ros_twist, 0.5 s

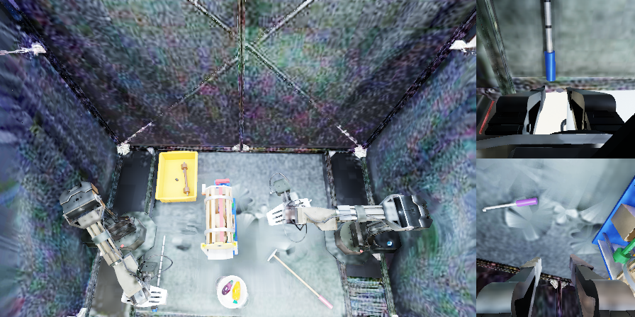R 54 -154 240, 33 11 -94, -35 94 -1, 30. L -263 321 84, -20 -2 -98, -2 -100 2, 25. Camera -225 -6 1236, 45 2 -89, 2 -100 -1

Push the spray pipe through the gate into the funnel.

right_twist: {linear: {x: 0.000, y: 0.000, z: 0.000}, angular: {x: 0.00, y: 0.00, z: 0.00}}
right_gripper: {position: 0.030}
left_twist: {linear: {x: 0.000, y: 0.001, z: -0.027}, angular: {x: 0.00, y: 0.01, z: 0.00}}
left_gripper: {position: 0.026}
